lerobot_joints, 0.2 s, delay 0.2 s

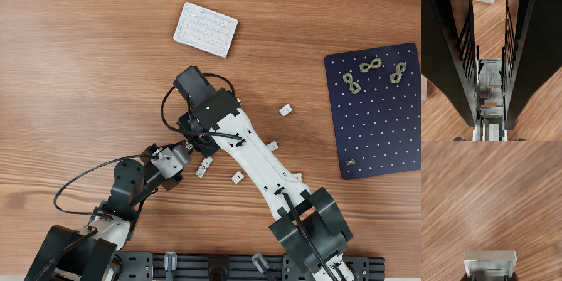R joints 39 131 100 -62 -22 87, 293 62 35, -27 28 -92, -75 -66 2, 15. L joints -18 103 10 58 27 17, 274 84 29, 56 -64 -52, -76 -65 -1, 15. Camera 294 17 894, 0 1 -100, 2 -100 -1
{"right_j1.pos": 39.1, "right_j2.pos": 131.4, "right_j3.pos": 100.2, "right_j4.pos": -62.4, "right_j5.pos": -21.8, "right_j6.pos": 86.7, "right_grip.pos": 16, "left_j1.pos": -18.3, "left_j2.pos": 102.7, "left_j3.pos": 10.0, "left_j4.pos": 58.5, "left_j5.pos": 27.4, "left_j6.pos": 16.6, "left_grip.pos": 15}

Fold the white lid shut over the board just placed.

{"right_j1.pos": 38.9, "right_j2.pos": 131.0, "right_j3.pos": 100.0, "right_j4.pos": -62.0, "right_j5.pos": -22.9, "right_j6.pos": 86.3, "right_grip.pos": 0, "left_j1.pos": -18.6, "left_j2.pos": 104.0, "left_j3.pos": 9.8, "left_j4.pos": 57.5, "left_j5.pos": 26.0, "left_j6.pos": 16.6, "left_grip.pos": 0}
